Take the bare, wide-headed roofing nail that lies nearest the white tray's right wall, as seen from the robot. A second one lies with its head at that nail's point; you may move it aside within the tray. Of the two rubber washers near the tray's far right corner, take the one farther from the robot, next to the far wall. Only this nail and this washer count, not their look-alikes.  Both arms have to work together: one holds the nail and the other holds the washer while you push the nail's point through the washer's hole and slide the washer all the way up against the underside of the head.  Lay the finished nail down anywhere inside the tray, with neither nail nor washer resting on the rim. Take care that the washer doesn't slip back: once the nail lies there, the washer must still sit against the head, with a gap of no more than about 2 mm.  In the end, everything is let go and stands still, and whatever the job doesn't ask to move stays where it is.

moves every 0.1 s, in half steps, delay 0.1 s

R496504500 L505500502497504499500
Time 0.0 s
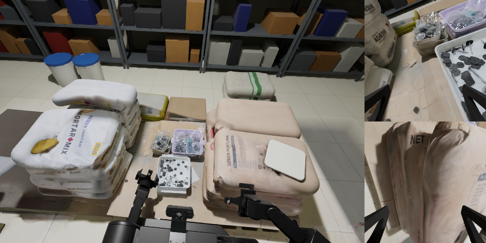C547 R579724333505581558506442581100e639693261 L450778391508537593593530480099e419773274

R487510498501498502495 L509498504496506500500
R475520500504494500482e500500513 L518496509489512501490
R465530498504492503484e500512522 L525492514486516503490
R451538487503488501475 L529484521485522506485
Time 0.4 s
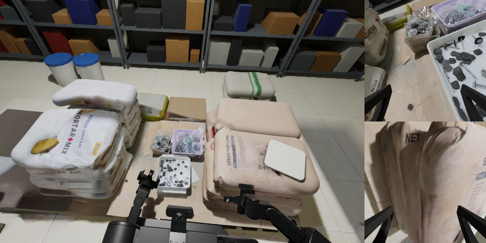C547 R578725335507579560506439579084e639694263 L454780390514544589592528472092e418773276

R446540492506488503482 L537488519481526503491
R433542492506484508473e490568541 L536488522482526505485
R443540491506488503483e490550537 L534494523480524506490
R443540489504486503481 L541498519478522505484
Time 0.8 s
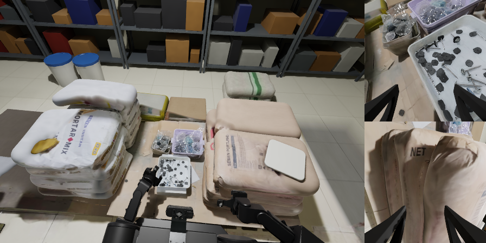C547 R571732335505576565502435576047e638705269 L463779392529556577584524451072e415771287

R437542492505486504491 L549500515476518506490
R442538497505488506493 L559504510476512506484
R444538493503488505500e479554529 L572506503479508504490
R459530490502490504500e489528522 L570504500484506499495
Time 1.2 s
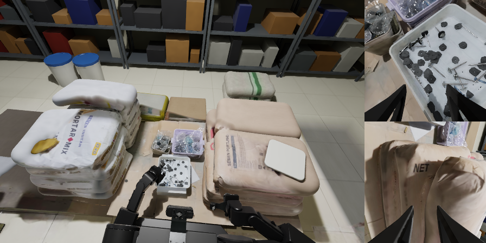C547 R563739336502572570498430572031e634717275 L472780393532571563577519439051e417769299

R460526489499488503500 L571506497484502499490
R460522496505490504500 L566508497480498501490
R457528495503492505500 L577506496482500500494
R460534492500492504500e479540516 L583504495483502502490
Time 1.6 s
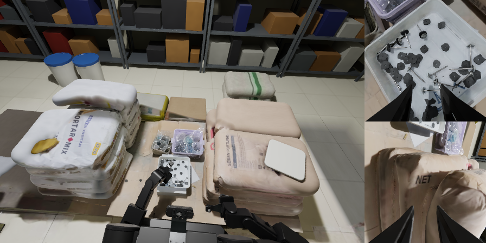C547 R557743337498569573495427569031e631723278 L484783391531580552576512436038e427771304

R458532497502492504500e479536516 L576508494479500504490
R461532495499492503500 L575506497481500503494
R457532500502492504500 L577510496481502503492
R462538500501492502500 L572514496481500503492e542486541
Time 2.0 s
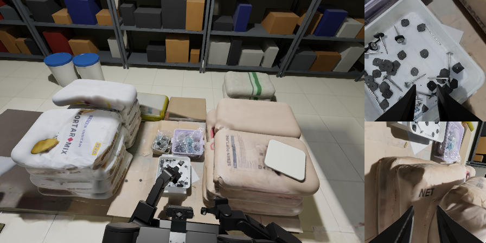C547 R551747337495565576492424565031e628730280 L498786389528587541576506435026e439771310

R464536496497494504500 L560512498485500501495e528484540
R470530498499496503500 L543516500490504503500
R470526498501494502500 L532520501491500500500
R470528495497494504500 L530518500491500500500
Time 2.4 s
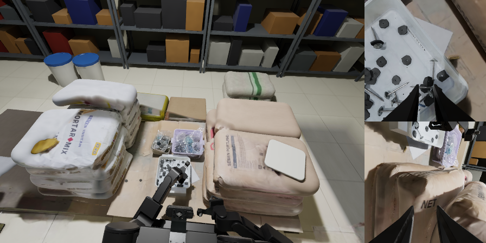C547 R546752338493563577490422562031e624737280 L507790388526591533576502435020e444769315

R479520495 L524508503e502486526
R485516497 L517504507e490486528
R487514496499498503500 L505508509
R485514497 L485518510
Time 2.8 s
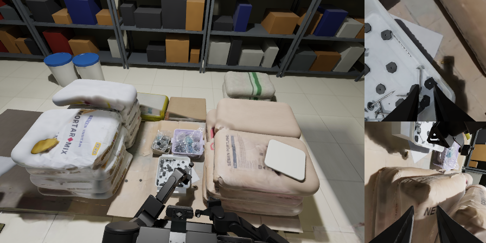C547 R544754339491562578489422561031e622740280 L513792387527591530575499433020e446768318

R487516493 L485518510
R487510496 L489512508e481490516
R489510497 L490508507e479488520
R489508497 L486506512
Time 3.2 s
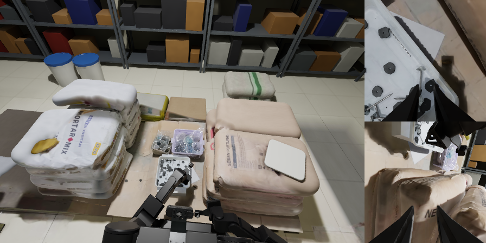C547 R543755338491562578489422561031e621741279 L513795387527592529575499434020e445767319

R491508496 L490506512
R488508495 L495506507
R488508495 L492504506
R488508495 L492502506e489492513
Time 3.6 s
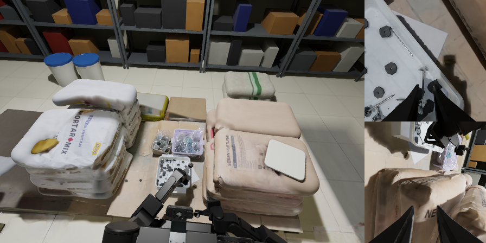C547 R543755339490562578489422561031e621741280 L512796388526592530575500434020e443766320

R491508496 L494500505e489492513
R491508496 L488498511
R494506497 L488496511
R494504497 L489498510
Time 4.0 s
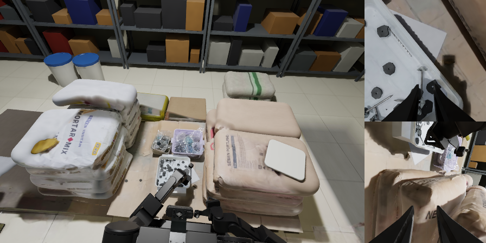C547 R543755338490562577489422562031e621741280 L513796387527592530575500434020e442766321

R495504498 L489498510
R494504497 L489498510
R494504497 L491498509
R494504497 L489498510
R494504497 L489498510
R494504497 L491498509
R495504498 L491498509
R495504498 L489498510
R497502499 L489498510
L491498509
L492498506
L495500503
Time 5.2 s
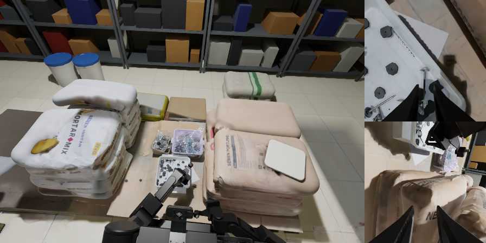C547 R542756338490563577490422562031e620742280 L512796388526592530575500434020e442766321

hold
hold
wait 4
L501506502
L501512502500502500500
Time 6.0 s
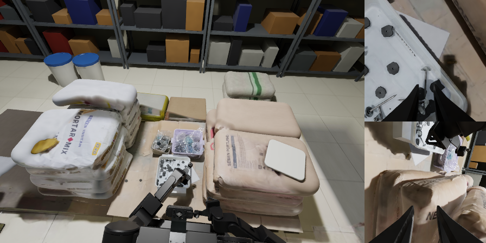C547 R542756338490563577490422562031e620742280 L512796389526592530575500434020e442765321

L501520502498504501500
L501522502499506503500
L501522502
L500514500e488492511
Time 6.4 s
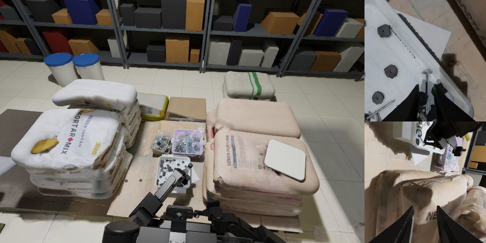C547 R542756338490563577490422562031e620742280 L512799389526592529574500433020e441765322

L499512498e488492511
L497512504
L501516502
L504514498500502500494
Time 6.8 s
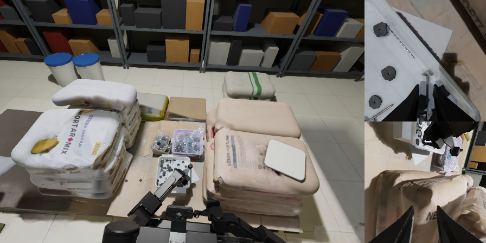C547 R542756338490563577490422562031e620742280 L512802390526592529574500432020e440764323

L505512497500502500494
L504508498500502500488
L504504495498502501492
L505502497
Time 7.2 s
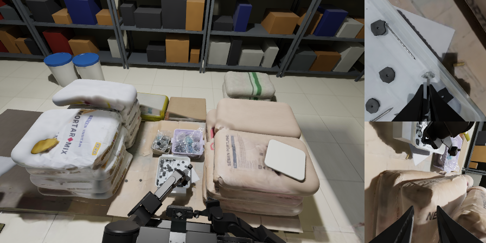C547 R542756338490563577490422562031e620742280 L512804390527592529574500432005e440764323

L505500497
L505500497
L507500496
L507500496500502500496
L507500496
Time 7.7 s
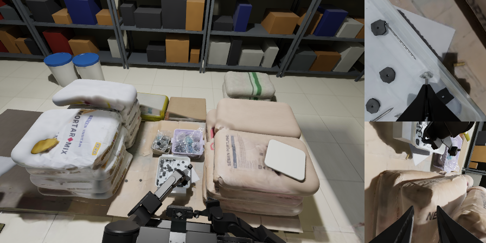C547 R542756338490563577490422562031e620742280 L511804390526592529574500432002e440764324

L507500496
L505500497
L505500497
L505500497
L505500497
L504500498
hold
R496502505504498498500 L500500500
R493502508506496499500 L499500503
R483506515509492500500 L500496509
